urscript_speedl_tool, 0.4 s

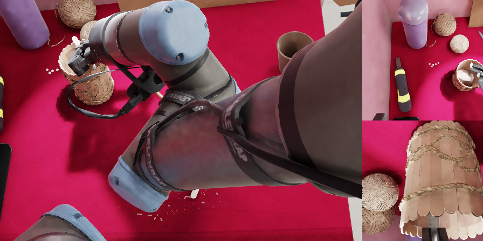R -219 578 499, -60 65 47, -61 0 -79, 8. L -349 291 388, 3 89 45, 100 -3 -2, 88. Camera 700, -7 86 51, 100 8 0

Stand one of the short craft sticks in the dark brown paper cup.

speedl(in_tool([0.000, 0.001, 0.001, 0.00, 0.02, 0.00]), a=5) # right
rq_move(187) # right
speedl(in_tool([0.000, 0.000, 0.000, 0.00, 0.00, 0.00]), a=5) # left
rq_move(0) # left
